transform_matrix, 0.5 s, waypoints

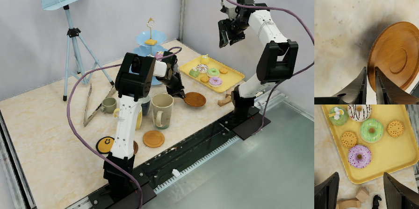R 228 -406 244, 68 -18 -71, -25 -97 0, 52. L 225 -164 48, 4 -67 -74, -56 -63 53, 9. Camera -439 467 797, 61 -44 -66, -59 -81 0
right matrix: 0.683 -0.254 0.684 0.228 -0.178 -0.967 -0.182 -0.406 0.708 0.003 -0.706 0.244; gripper: 0.052
left matrix: 0.824 -0.565 0.044 0.225 -0.396 -0.630 -0.668 -0.164 0.405 0.533 -0.743 0.048; gripper: 0.009

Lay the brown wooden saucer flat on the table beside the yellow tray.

right matrix: 0.683 -0.254 0.685 0.228 -0.177 -0.967 -0.182 -0.406 0.708 0.003 -0.706 0.244
left matrix: 0.806 -0.590 0.049 0.228 -0.398 -0.602 -0.692 -0.176 0.438 0.538 -0.720 0.028; gripper: 0.000
